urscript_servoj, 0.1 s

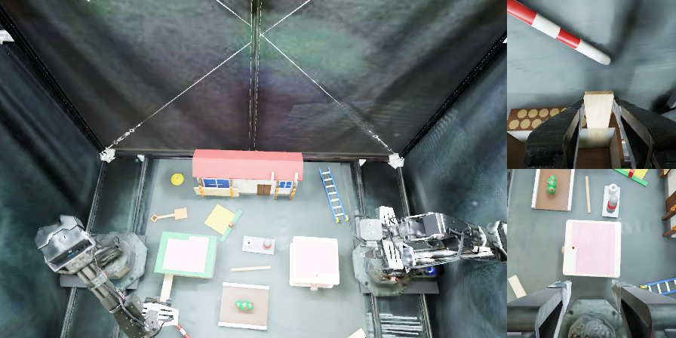R joints 0 -50 20 0 92 0, -4 -302 343, 1 46 -89, 100 1 1, 38. L joints -51 0 40 16 66 34, -129 279 50, 38 -2 -92, 8 100 1, 27. Camera -216 4 1238, 43 -1 -90, 2 -100 2
servoj([-0.0075, -0.8787, 0.3462, 0.0045, 1.6083, 0.0019]) # right
rq_move(106) # right
servoj([-0.8832, -0.0013, 0.7067, 0.2828, 1.1583, 0.5988]) # left
rq_move(146) # left

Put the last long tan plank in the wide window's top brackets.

rq_move(105) # right
servoj([-0.9224, 0.0309, 0.6560, 0.2718, 1.1748, 0.5723]) # left
rq_move(181) # left
